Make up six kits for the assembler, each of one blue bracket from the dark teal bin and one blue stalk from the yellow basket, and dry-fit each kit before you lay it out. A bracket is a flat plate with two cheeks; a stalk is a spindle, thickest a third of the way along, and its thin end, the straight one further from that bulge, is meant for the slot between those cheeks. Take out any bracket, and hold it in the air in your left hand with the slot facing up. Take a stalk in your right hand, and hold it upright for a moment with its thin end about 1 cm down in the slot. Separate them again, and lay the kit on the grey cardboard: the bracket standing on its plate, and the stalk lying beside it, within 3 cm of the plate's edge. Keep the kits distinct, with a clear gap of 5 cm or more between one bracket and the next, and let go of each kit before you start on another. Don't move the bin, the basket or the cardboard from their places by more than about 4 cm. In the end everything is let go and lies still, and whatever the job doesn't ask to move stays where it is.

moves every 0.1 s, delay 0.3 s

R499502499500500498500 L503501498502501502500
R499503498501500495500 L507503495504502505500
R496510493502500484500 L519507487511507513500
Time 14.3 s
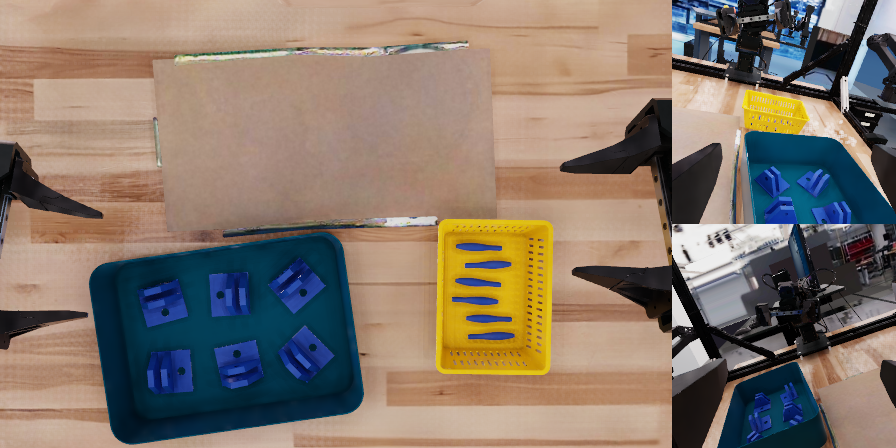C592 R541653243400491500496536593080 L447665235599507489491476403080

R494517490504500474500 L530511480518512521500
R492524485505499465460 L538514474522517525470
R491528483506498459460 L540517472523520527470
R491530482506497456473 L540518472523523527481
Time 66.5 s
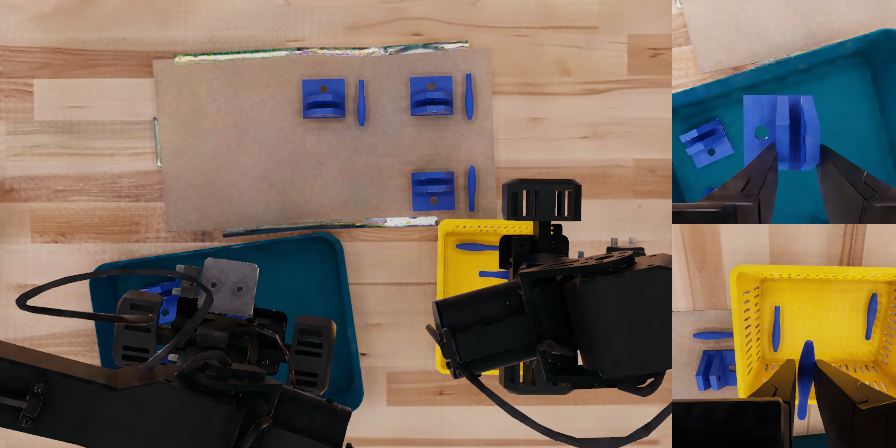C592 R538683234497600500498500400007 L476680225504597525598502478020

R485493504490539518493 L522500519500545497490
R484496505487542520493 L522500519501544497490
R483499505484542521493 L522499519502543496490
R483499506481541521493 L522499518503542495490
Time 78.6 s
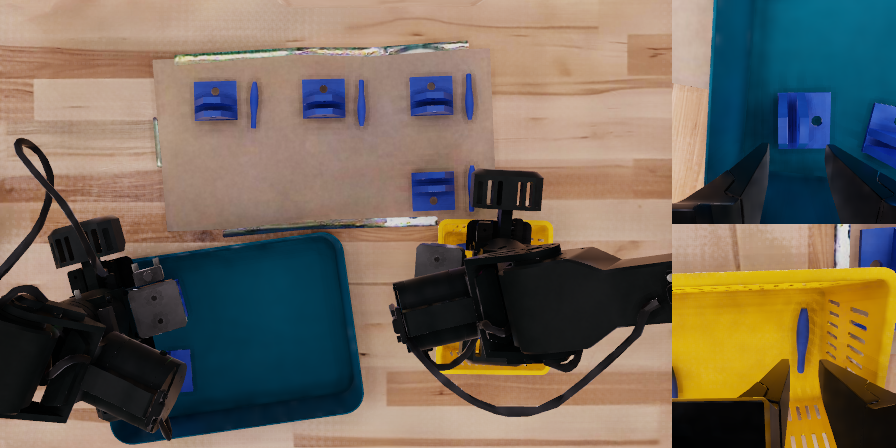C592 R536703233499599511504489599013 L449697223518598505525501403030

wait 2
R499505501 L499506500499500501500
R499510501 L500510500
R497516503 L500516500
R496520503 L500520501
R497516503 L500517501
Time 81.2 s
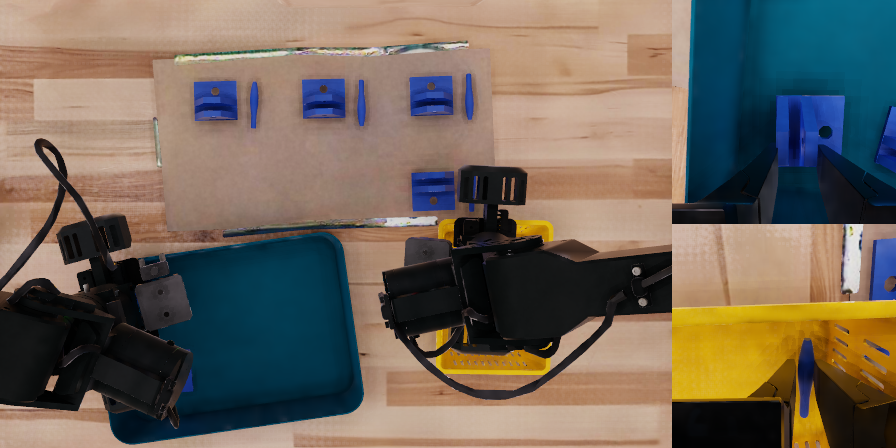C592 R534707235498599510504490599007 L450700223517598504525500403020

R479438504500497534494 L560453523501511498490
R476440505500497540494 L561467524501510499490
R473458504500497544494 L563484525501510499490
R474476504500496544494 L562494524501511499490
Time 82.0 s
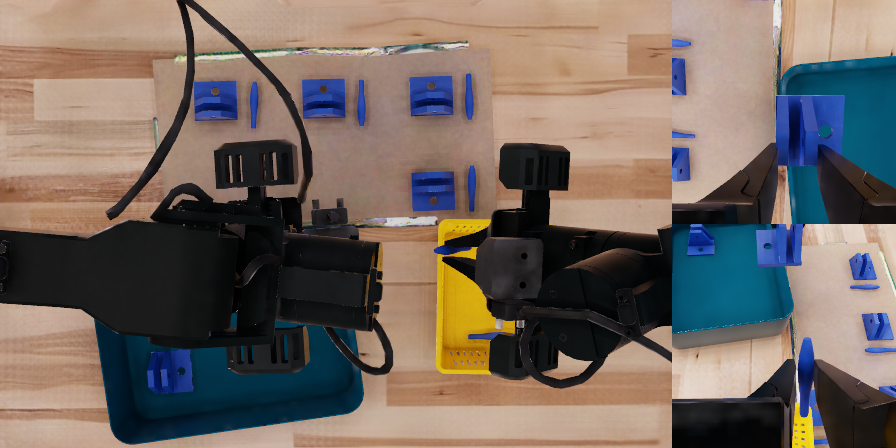C592 R519668236426567506504495600007 L488673239519598501503500400020

R485497502500497530494
R491497501500498520494
R495500501500499509494
hold
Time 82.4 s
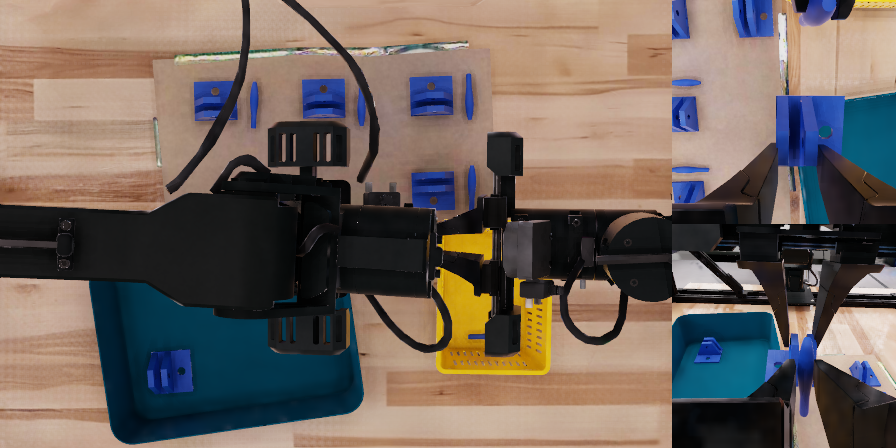C592 R509666238401515501500498600007 L495673241520598500499500400020

hold
hold
hold
hold
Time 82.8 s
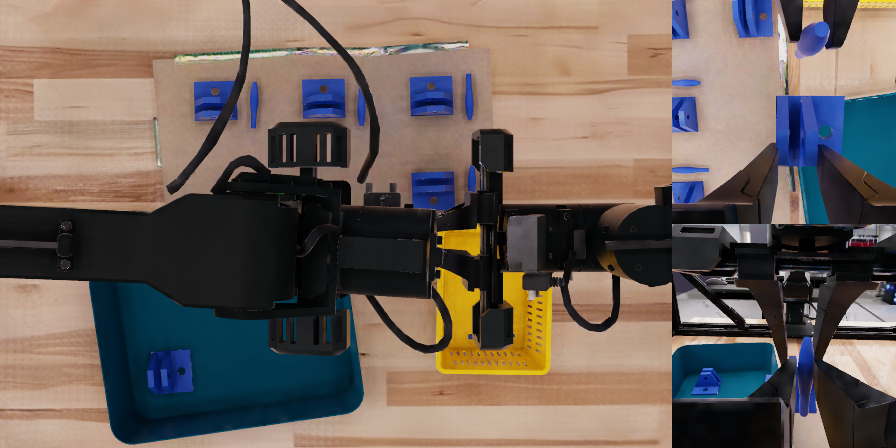C592 R507666238400503500500498600007 L495673241520598500499500400020

R496499501
R491499501499500500494
R486500502498500500494
R484500502497500500494
R485499501
R487499501
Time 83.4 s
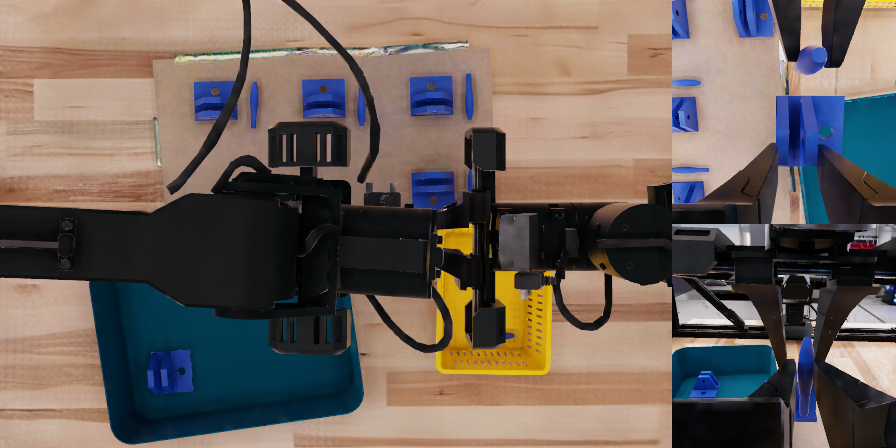C592 R505665239400503500500498600007 L495673241520598500499500400020

R489501500
R490501500
R493501500
R496500500
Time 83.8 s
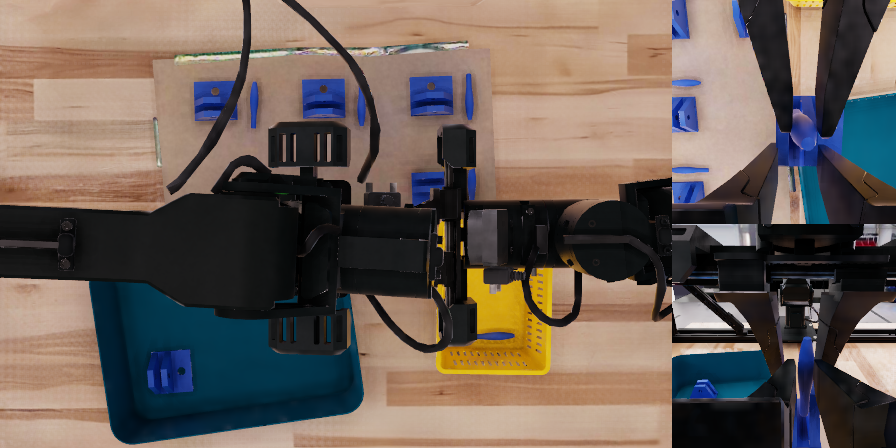C592 R499665239400503500500501600007 L495673241520598500499500400020

R498500501
hold
hold
hold
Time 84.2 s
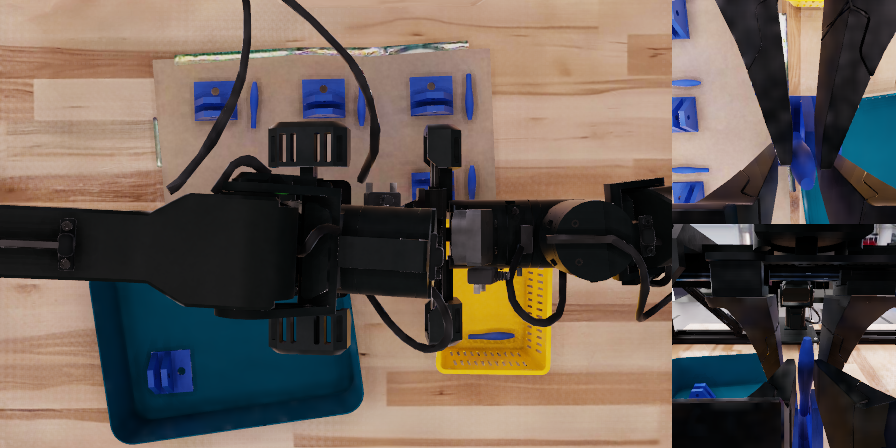C592 R496665239400503500500501600007 L495673241520598500499500400020

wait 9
R508498500
R516497499
R524495500 L499500501
R529493500 L497500500
R517500503500500492494 L480501507
R503508504500500484494 L465500512500499501490
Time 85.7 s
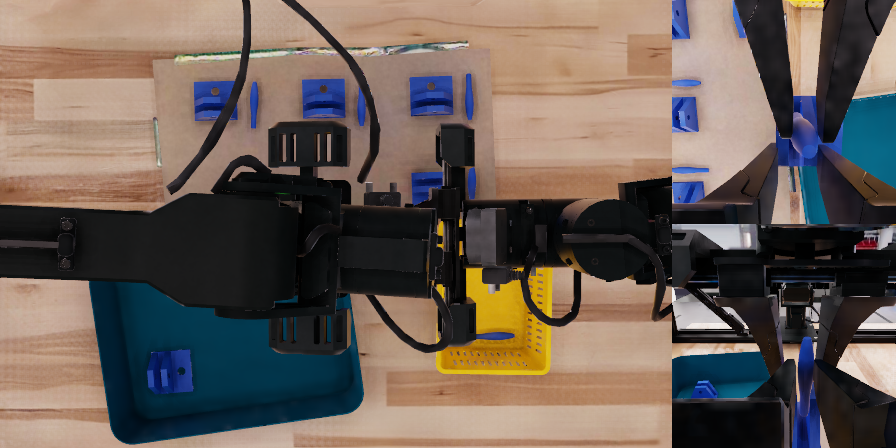C592 R500664239400503499499501600007 L495673241520598500499500400020

R491515508500500476494 L453504517
R486517509500500471494 L448506518500498501490
R484517511500500469494 L449525518
R485519510500500469494 L453541516500499501490
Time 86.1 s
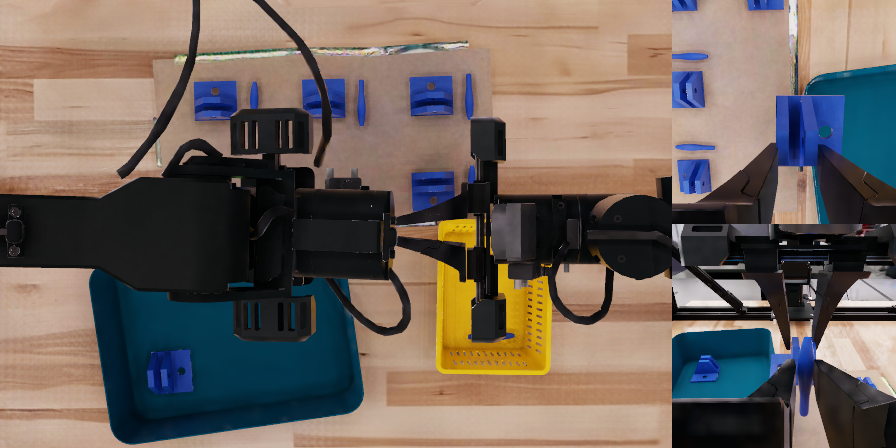C592 R505666240402519500500500600007 L486673245519598500501500400020

R486520510500500469494 L472552510
R485519510500500469494 L487554504
R489515508500500475494 L498550501
R492511506500500481494 L500547500
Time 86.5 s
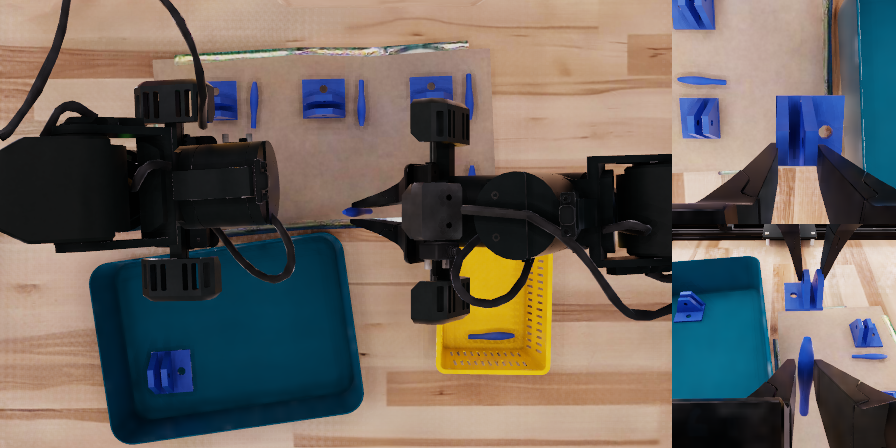C592 R500674244418558500500500600007 L466685251517598501503500400020

R495506503500500491494 L501530500
R498501502 L500515499
L500504500500500500514
L499502500500500500510
